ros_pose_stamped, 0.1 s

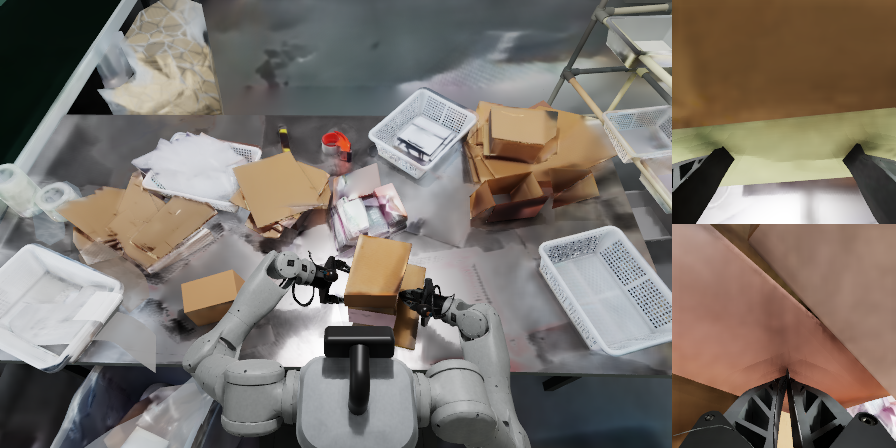R 373 -150 119, 48 76 -44, 71 -4 70, 4. L 397 -2 117, 3 -81 -58, -96 15 -25, 82. Camera -149 24 1281, 56 2 -83, 2 -100 -1
right_pose: {position: {x: 0.3730, y: -0.1498, z: 0.1187}, orientation: {x: -0.492, y: -0.691, z: -0.528, w: 0.030}}
right_gripper: {position: 0.0041}
left_pose: {position: {x: 0.3967, y: -0.0018, z: 0.1165}, orientation: {x: 0.534, y: -0.712, z: 0.374, w: 0.260}}
left_gripper: {position: 0.0822}

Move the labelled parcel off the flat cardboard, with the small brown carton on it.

right_pose: {position: {x: 0.3697, y: -0.1243, z: 0.1243}, orientation: {x: -0.472, y: -0.697, z: -0.538, w: 0.046}}
left_pose: {position: {x: 0.3855, y: 0.0023, z: 0.1225}, orientation: {x: 0.536, y: -0.703, z: 0.386, w: 0.264}}
